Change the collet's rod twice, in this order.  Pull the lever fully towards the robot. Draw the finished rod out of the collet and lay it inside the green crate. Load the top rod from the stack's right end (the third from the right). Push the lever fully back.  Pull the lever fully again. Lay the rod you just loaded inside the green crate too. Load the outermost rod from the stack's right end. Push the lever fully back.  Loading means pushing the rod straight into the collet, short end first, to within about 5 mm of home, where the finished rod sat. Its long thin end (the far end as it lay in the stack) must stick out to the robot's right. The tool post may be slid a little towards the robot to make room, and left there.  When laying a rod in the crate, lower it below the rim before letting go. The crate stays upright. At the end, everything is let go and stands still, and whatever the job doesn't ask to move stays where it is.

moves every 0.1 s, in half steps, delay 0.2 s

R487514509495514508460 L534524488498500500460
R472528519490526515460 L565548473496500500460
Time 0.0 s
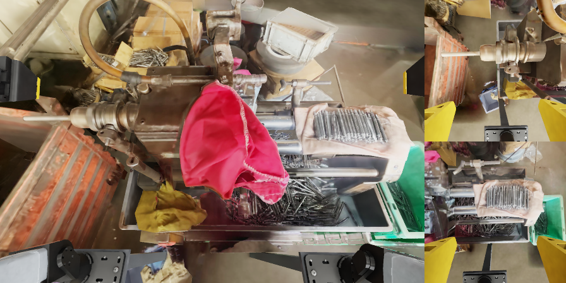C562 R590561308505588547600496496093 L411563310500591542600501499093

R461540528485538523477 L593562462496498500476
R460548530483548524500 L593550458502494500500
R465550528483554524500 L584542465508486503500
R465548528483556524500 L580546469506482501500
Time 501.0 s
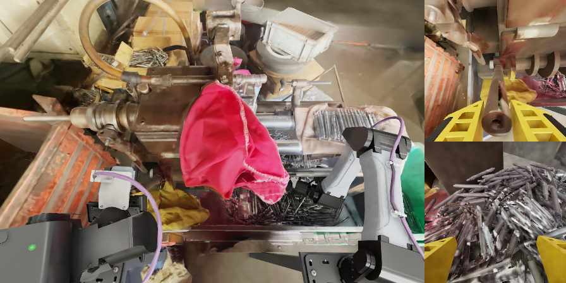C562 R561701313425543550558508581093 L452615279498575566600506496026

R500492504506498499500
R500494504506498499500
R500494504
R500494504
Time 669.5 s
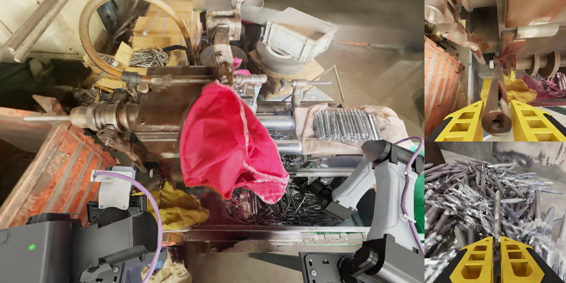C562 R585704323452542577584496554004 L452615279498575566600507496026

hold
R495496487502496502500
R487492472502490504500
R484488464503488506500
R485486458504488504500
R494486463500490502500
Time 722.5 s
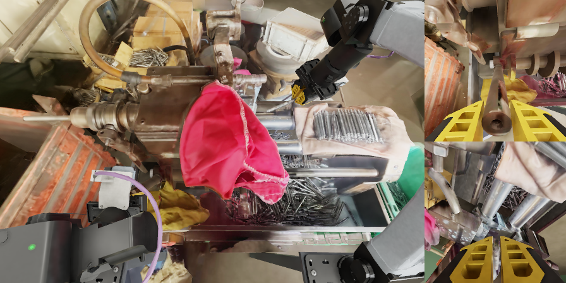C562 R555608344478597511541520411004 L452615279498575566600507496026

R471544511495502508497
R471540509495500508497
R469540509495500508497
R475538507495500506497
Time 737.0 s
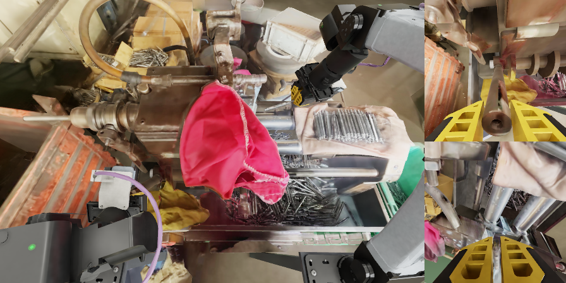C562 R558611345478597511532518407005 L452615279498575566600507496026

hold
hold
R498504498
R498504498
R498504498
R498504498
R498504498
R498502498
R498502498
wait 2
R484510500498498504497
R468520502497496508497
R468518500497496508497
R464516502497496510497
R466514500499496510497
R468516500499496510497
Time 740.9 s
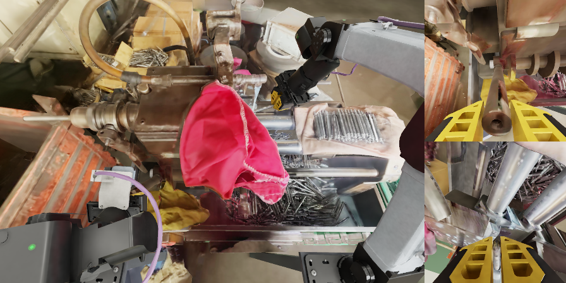C562 R545618347469595508535519408004 L452615279498575566600507496026

R490498497501496492497
R490498497503496492497
R494498499503496494497
R494498499503496494497
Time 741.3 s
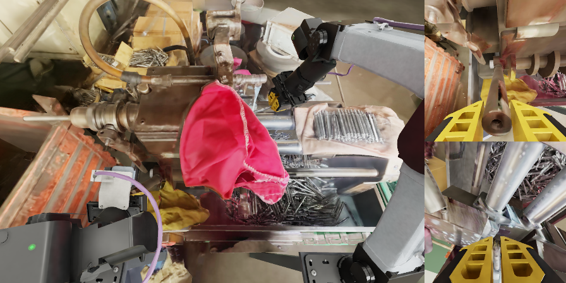C562 R542618346469595507537518409004 L452615279498575566600507496026

R490498497503496494497
R488498499502496496497
R488498499
R492498499
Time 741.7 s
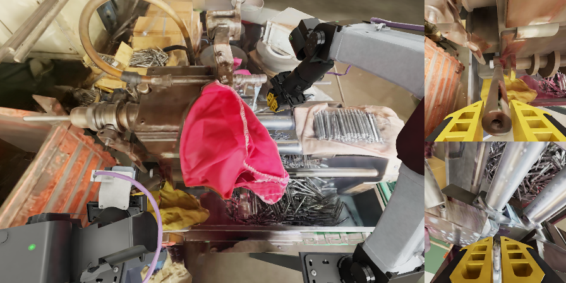C562 R542618346470595507538518409004 L452615279498575566600507496026

R494498497
R494498497
R494498497
R494498497
R494498497
R494498497
R494498497
R494498497
R494498497
R494498497
R494498497
R494498497
R492496495502492500497
R489494495504486502497
R489494495504484500497
R487494492504484500497
R485494490502486500497
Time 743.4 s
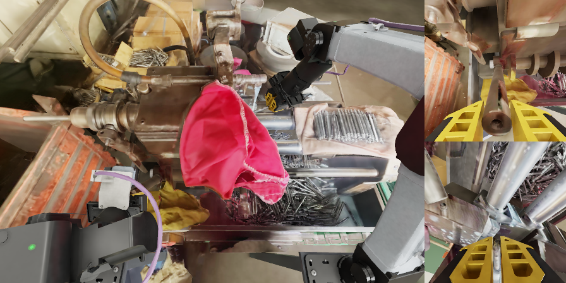C562 R541618346470595507539519410004 L452615279498575566600507496026

R481496488500486498497
R479496488500488498497
R475496485500490496497
R474498483498492496497
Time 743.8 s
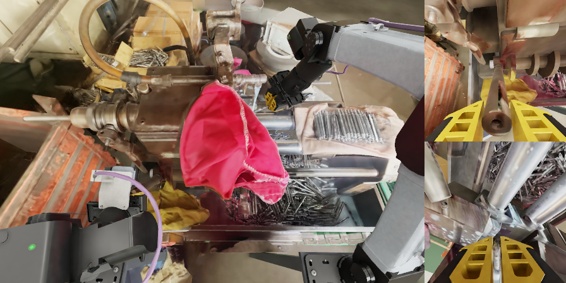C562 R541618346470595508541520411004 L452615279498575566600507496026

R472498483498492496497
R470498483496494498497
R470498481496496500497
R476498483
R481500486496498502497
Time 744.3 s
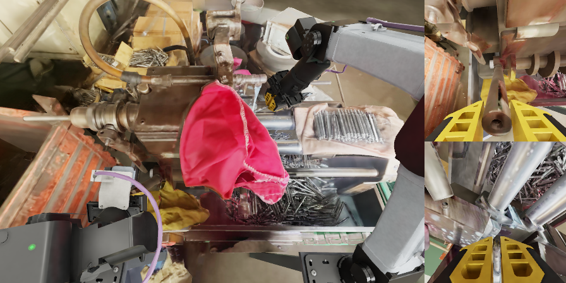C562 R541618346472596509541520411004 L452615279498575566600507496026

R485500488494500503497
R489502489494502503497
R489502489494502503497
R489502489494502503497
R489502489496502504497
R489502489496500504497
R489502489496500504497
R489502489496500504497
R489502489496500504497
R489502489496500504497
R489502489496500504497
R489502491496500504497
R489502491
R489502491
R489502491
R512498499498502500497
R529494507502504496497
R543492513505506492497
R543492513503506492497
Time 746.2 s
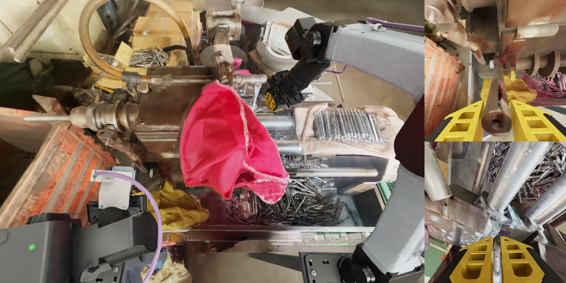C562 R541618346473596508540519411004 L452615279498575566600507496026

R549494513505502489497
R555494514508500485497
R553496514506500485497
R551494514506500485497
R541494511505502491497
R533492510505502494497
R529492509503502494497
R525492507503502494497
R523492507
R520494504502502496497
R514496502500502496497
R510498501
R512498501
R512498501
R512498501
R512498501
R512498501
R512498501
R512498501
R510498501
R510498501
R510498501
R508498501
R508498501
R508498501
R508498501
R508498501
R508496501
R508496501
R508498501
R508498501
R526498505
R543500511
R561498515
R574498518
R595476517505502494497
R599454515511506489497
R589428512516506486497
R587402510522508482497
R589380510528510481497
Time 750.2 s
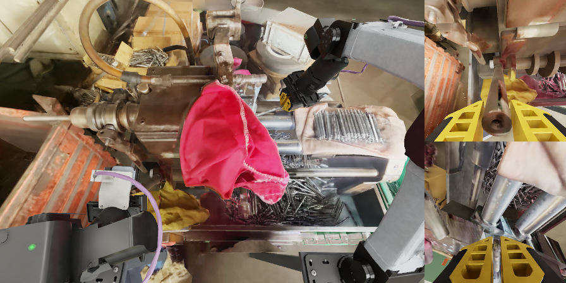C562 R555619346477597507537515408004 L452615279498575566600507496026

R595372511530512479497
R599374511530512479497
R600382507527512479497
R576412506520508482497
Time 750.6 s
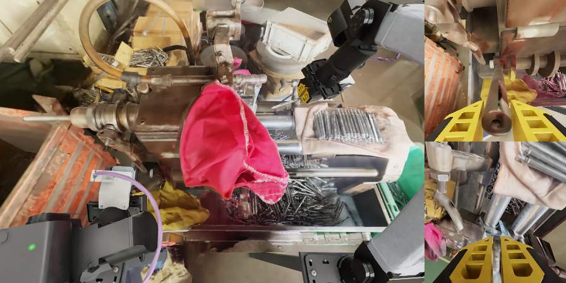C562 R563607346483597515534520408004 L452615279498575566600507496026

R552436506515504488497
R509474511509498495497
R480500516506496503497
R480500520508496503497
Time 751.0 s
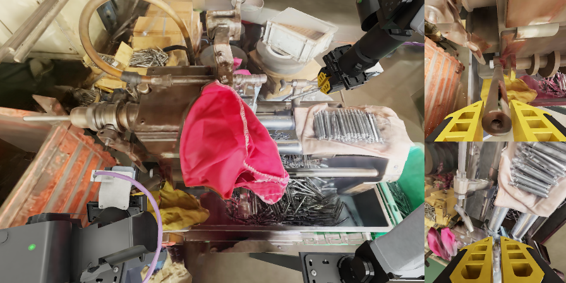C562 R572599346489597520531522408004 L452615279498575566600507496026

R468514521503496506497
R468528521501498508497
R465538522499500510497
R475532523501502510497
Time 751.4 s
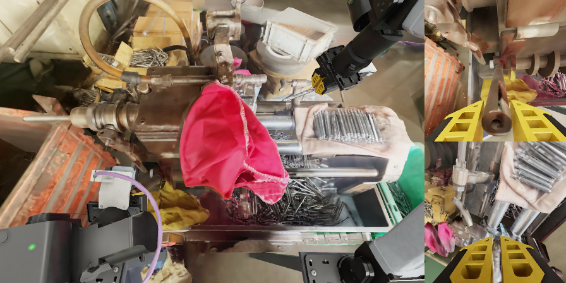C562 R567600345489598519534522409004 L452615279498575566600507496026

R477526524501502510497
R481520524503502510497
R479520522503502510497
R479520522503500508497
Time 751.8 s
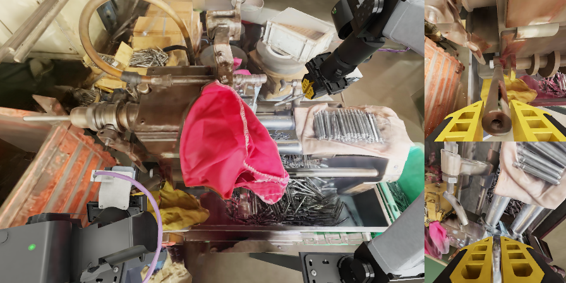C562 R563604345486598515535519408004 L452615279498575566600507496026

R482518520503500508497
R484518520503502508497
R486518521503502508497
R486518521503502508497
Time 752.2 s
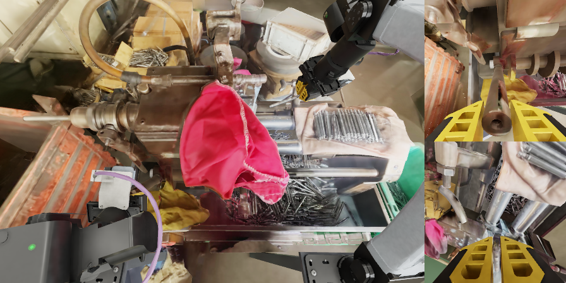C562 R559606346485598514535519408004 L452615279498575566600507496026

R488516519503502508497
R492514519503502508497
R496510518503502508497
R498508520505502507497
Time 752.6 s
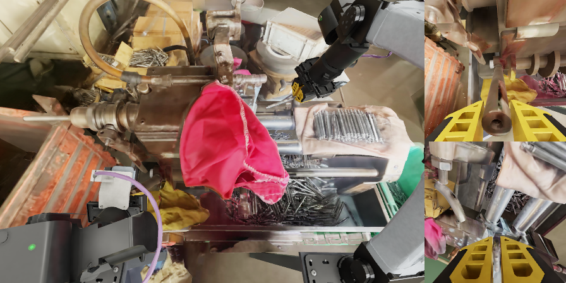C562 R558608346484598513535518408004 L452615279498575566600507496026

R500506520505502507497
R500506518505502507497
R500506518505502507497
R500506518505502507497
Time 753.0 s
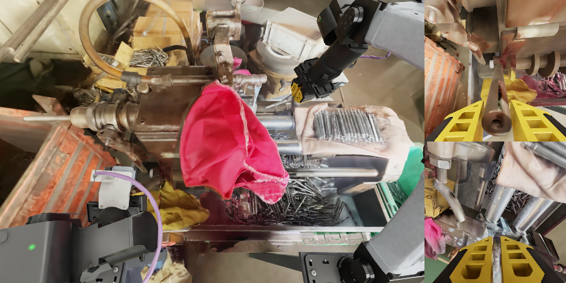C562 R557608346483598513535518408004 L452615279498575566600507496026

R500504518505502507497
R500504520506502505497
R500504518506502505497
R502504518506502505497
R500504518506502505497
R502504518506502505497
R502504518506502505497
R502504518506502505497
R502504518506502505497
R502504518506502505497
R500504516504502504497
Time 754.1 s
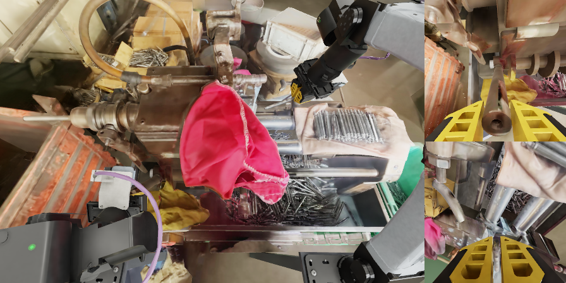C562 R557609346483598513535519408004 L452615279498575566600507496026

R501504512
R501502508
R503498506
R503496506
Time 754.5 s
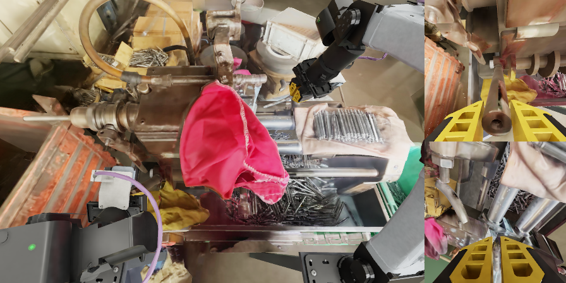C562 R557610347482597514535520408004 L452615279498575566600507496026

R503496506
R501496506
R501496506
R501496506
R503496506
R503496506
R503496506
R503496506
R503496506
R501496506
R502496504
R502494504
R504494504
R504494504
R504494504
R504494504
R504494504
R504494504
R504494504
R502494504
R500494504
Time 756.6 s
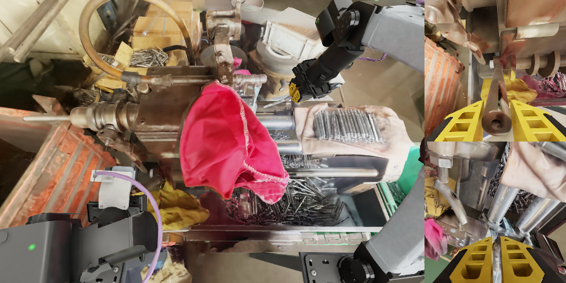C562 R557610347481597514534520408004 L452615279498575566600507496026

R500496502
hold
hold
hold
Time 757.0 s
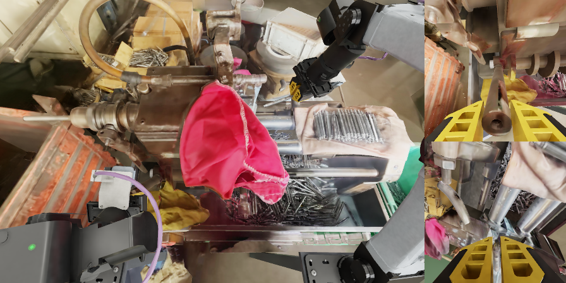C562 R557609348481597515534521408004 L452615279498575566600507496026

R484512498498498504497
R470524497495498506497
R458534495493496507497
R456540493491496507497
R461534490491496505497
R463532486491496505497
R470530485491498505497
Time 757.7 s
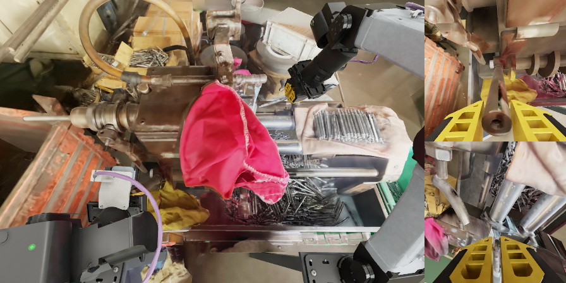C562 R552613349478597513534520408004 L452615279498575566600507496026

R472530485492498503497
R474532481490498503497
R474534479490496503497
R476532479490496503497
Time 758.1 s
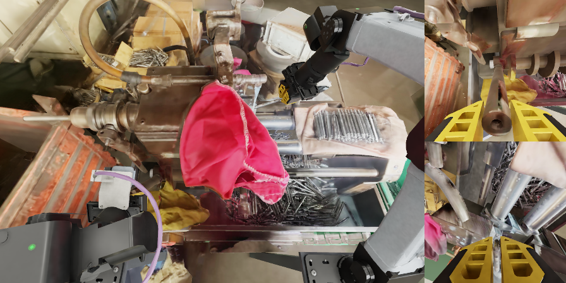C562 R550614349476596512534520408004 L452615279498575566600507496026

R478532479490496501497
R478530479490498501497
R480528480492498501497
R482526478492498501497
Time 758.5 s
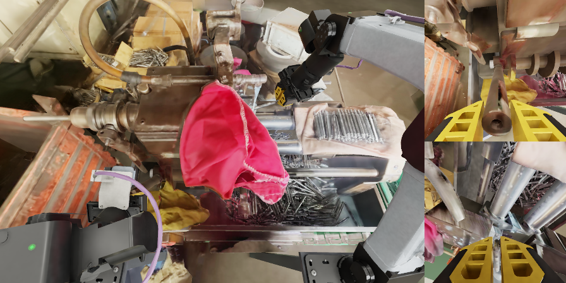C562 R548616349475596511535519408004 L452615279498575566600507496026

R486524478492498501497
R488520481492498501497
R490518483492498499497
R490518481492498499497
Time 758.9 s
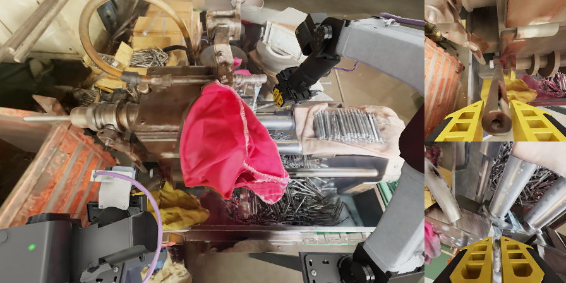C562 R547617348474596510534519408004 L452615279498575566600507496026

R490518481492498499497
R490518481492496499497
R490518481492496499497
R490518481492496499497
R490518481492496499497
R490518481494496499497
R492516483494498499497
R495512487
R499506494
R499506494
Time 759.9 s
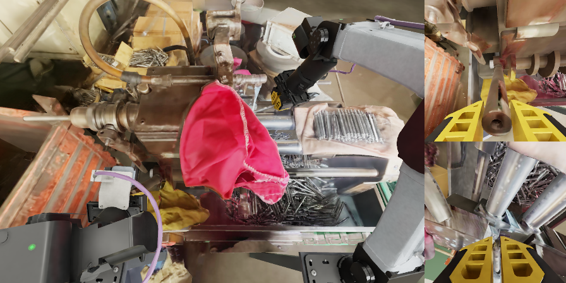C562 R546618347474596508535517408004 L452615279498575566600507496026

R499506494
R499506494
R499506494
R499504494
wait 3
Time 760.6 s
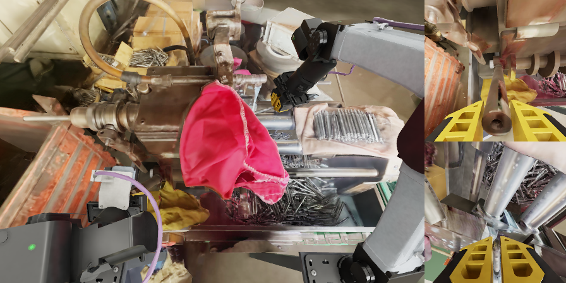C562 R546619346474596507535516408004 L452615279498575566600507496026

hold
R494494497
R488490497
R485490494500500502497
R485490494
R488492497
R492496499500500502497
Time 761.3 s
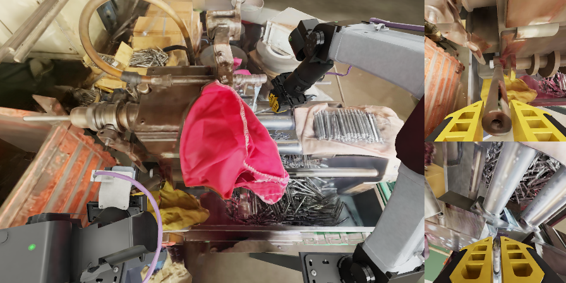C562 R543619345474596506536515408004 L452615279498575566600507496026

R496496500
R498494500
R498494502
R498494502
R498494502
R498494502
R498494502
R498494502
R498494502
R496494502
R498494502
R498494504
R498494504
R494492499
R491492495500500502497
R491494495
R492498497
R492498497
R492498497
R492498495
R492498495
R492498495
R492498495
R492498495
R492498495
R492498495
R492498495
R492496495
R492498495
R492498495
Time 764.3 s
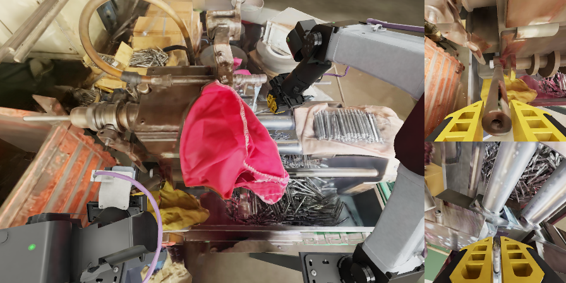C562 R543620345474596506535515407004 L452615279498575566600507496026

R491494495
R487488494500498504497
R491492495
R492496497500500502497
R492496497
R492496497
R492496497
R492496497
R490496497
R490496497
R492496497
R492496497
R492496497
R492496497
R492496497
R492496497
R492496497
R491492495
R489490495500498504497
R487490494
R485490494
R483490492500496504497
R479490492500494504497
R477490491500494504497
R475490491500494504497
R479494492
R481498494500496502497
R481498494
R481498492
R481498492
R481498492
R481498492
R481498492
R481496492
R481498492
R481498492
R481496494
R481496492
R481496492
R481496494
R498498498
R516500504
R533500510
R549502513
R563496517
R576492519500496496497
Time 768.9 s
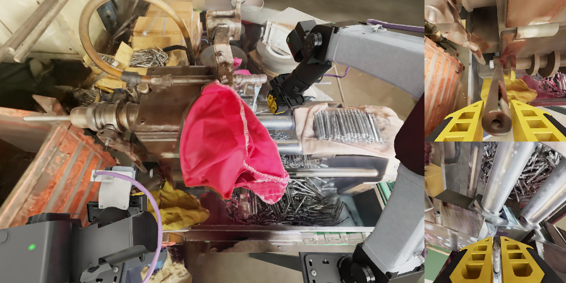C562 R543619345472596505534515407004 L452615279498575566600507496026

R587470516507500489497
R591446512512502483497
R596426507519502478497
R604400508523504474497
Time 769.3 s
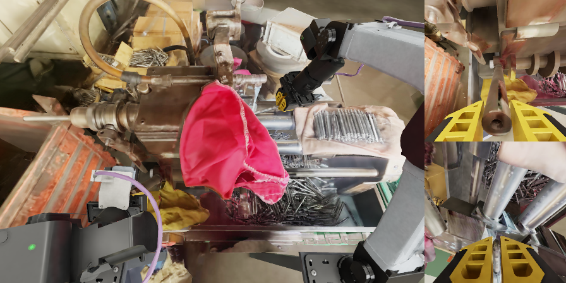C562 R551619346471596506533515407004 L452615279498575566600507496026

R610382508529506471497
R614378507530506469497
R614384505528506467497
R614388505526508465497
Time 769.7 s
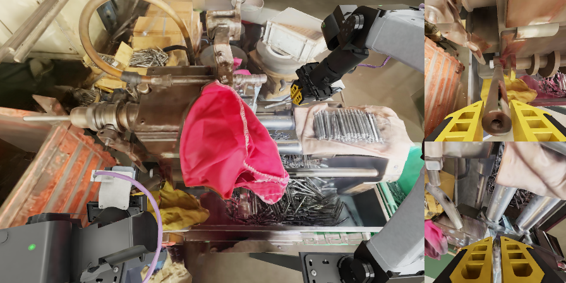C562 R560608347476596515531522407004 L452615279498575566600507496026

R592416502519506470497
R570438500513504475497
R530476503506498483497
R501502508501496490497
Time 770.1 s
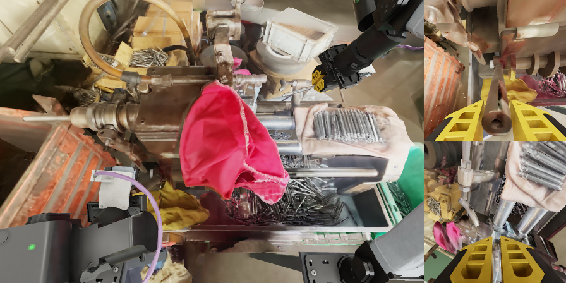C562 R569598348483596523529527408004 L452615279498575566600507496026

R505504511503496490497
R491518511499496494497
R489532513496498496497
R488542515494500497497
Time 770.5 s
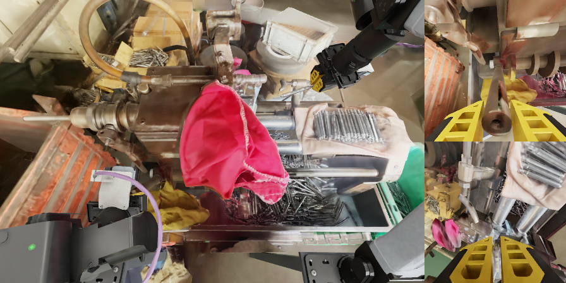C562 R566598347483596522532527409004 L452615279498575566600507496026

R498536514
R500530514498502498497
R502524514500502498497
R500524514500500498497
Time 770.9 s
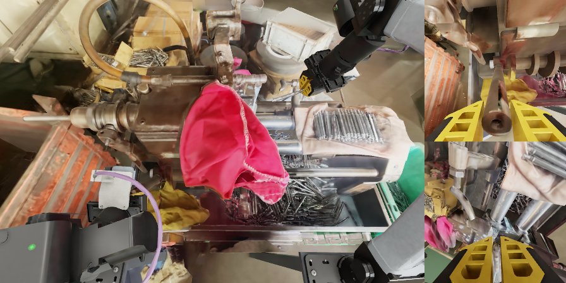C562 R560603347481597518533523409004 L452615279498575566600507496026

R500526514498500498497
R507524513
R509522513498502498497
R509520513
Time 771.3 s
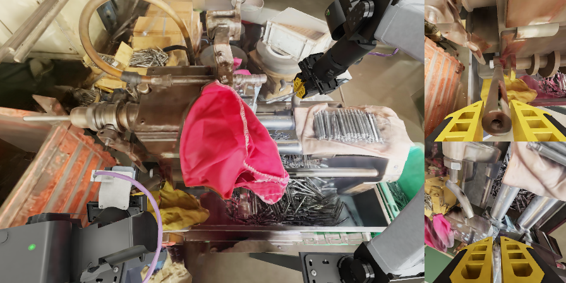C562 R557605347479596517534523409004 L452615279498575566600507496026

R507520513
R509520511500500496497
R513516511
R519514512
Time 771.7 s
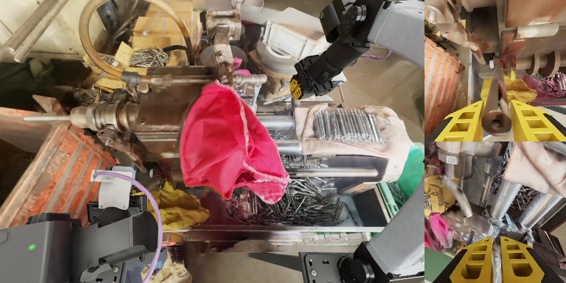C562 R555607347478596516534522409004 L452615279498575566600507496026

R521512512
R521512512
R521512512
R521512512
R521512510
R521512512
R523510511
R521510510
R521510510
R523510511
R523510511
R521510510
R521510510
R521510510
R523510511
R521510510
R521510510
R521508510
